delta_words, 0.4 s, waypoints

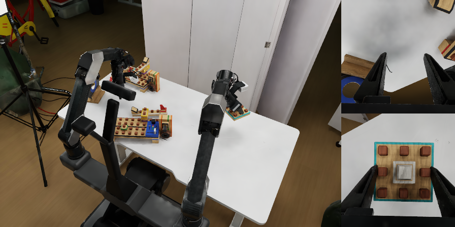R 309 858 935, 56 77 30, 48 -1 -88, 77. L -278 925 1121, -5 100 -1, 24 0 -97, 59. Camera 1042, 0 69 72, 100 0 0

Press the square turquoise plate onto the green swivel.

R left 164 up 23 away 36 tipaway 1 ccw 18 close 41 L left 2 down 17 away 3 tipleft 1 close 1
